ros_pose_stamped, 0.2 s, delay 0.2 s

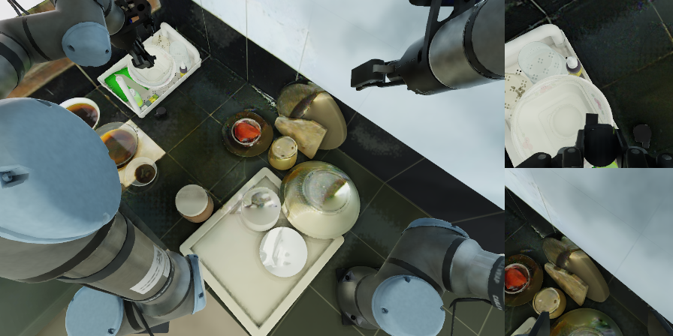R 376 -235 410, 48 -2 -87, -2 -100 1, 88. L 657 306 194, 26 -10 -96, -91 -34 -22, 30. Camera 81 1 761, 37 -1 -93, -1 -100 0
right_pose: {position: {x: 0.3762, y: -0.2347, z: 0.4099}, orientation: {x: 0.968, y: -0.009, z: 0.250, w: 0.007}}
right_gripper: {position: 0.0876}
left_pose: {position: {x: 0.6573, y: 0.3056, z: 0.1938}, orientation: {x: -0.808, y: 0.572, z: -0.137, w: 0.037}}
left_gripper: {position: 0.0304}

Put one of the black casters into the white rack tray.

left_pose: {position: {x: 0.6998, y: 0.4491, z: 0.1676}, orientation: {x: -0.808, y: 0.572, z: -0.138, w: 0.037}}
left_gripper: {position: 0.0002}
